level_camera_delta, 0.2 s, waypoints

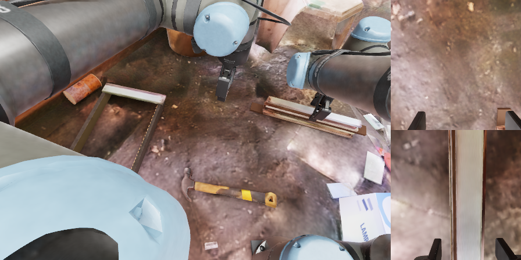R 405 632 450, 0 100 1, 32 -1 95, 63. L 93 500 431, -1 100 -1, 32 1 95, 88. Camera 701, 2 86 51, 100 -2 0

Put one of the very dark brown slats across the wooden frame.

R501507499500500500501 L500500500500500500500
